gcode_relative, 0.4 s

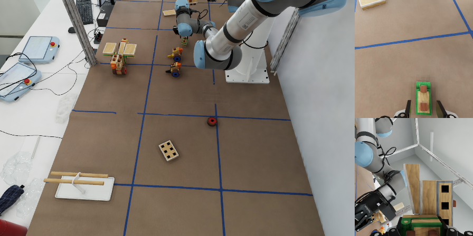R 277 -346 316, 73 64 22, 12 -44 89, 64. L 395 -219 70, -7 -37 -92, -98 18 0, 45. Camera 385 1124 1007, 2 -57 -82, -100 -4 0

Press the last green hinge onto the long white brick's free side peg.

T1 G91 G1 X0.0 Y0.0 Z0.0 A0.0 B0.0 C0.0 S24.4
T2 G91 G1 X-2.2 Y-12.2 Z-28.4 A0.0 B0.0 C0.0 S45.9
